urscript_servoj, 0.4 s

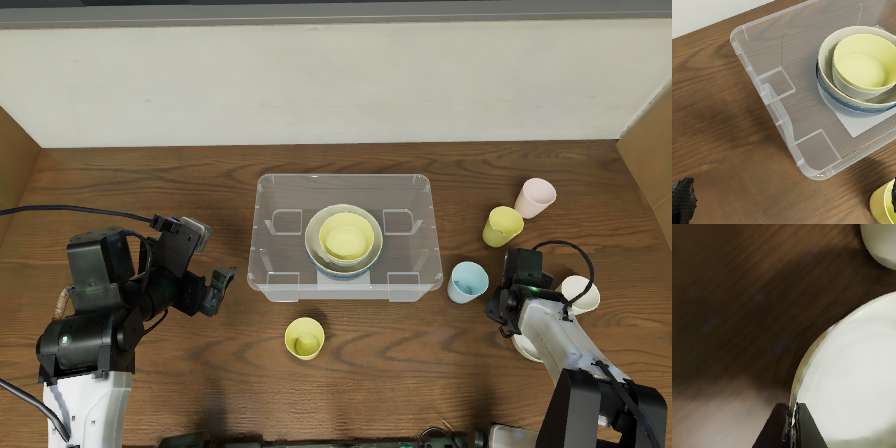R joints -13 84 41 -31 19 18, 257 -373 50, 17 -38 -91, -60 -77 21, 3. L joints 7 60 67 -53 28 26, 289 214 287, 67 -37 -64, -48 -88 0, 92. Camera 21 20 883, 49 -2 -87, -3 -100 1
servoj([-0.2287, 1.4673, 0.7179, -0.5350, 0.3364, 0.3167]) # right
rq_move(246) # right
servoj([0.1298, 1.0475, 1.1665, -0.9192, 0.4932, 0.4540]) # left
rq_move(2) # left

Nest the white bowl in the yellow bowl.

servoj([-0.2077, 1.3777, 0.7964, -0.6556, 0.3401, 0.3317]) # right
rq_move(255) # right
rq_move(0) # left
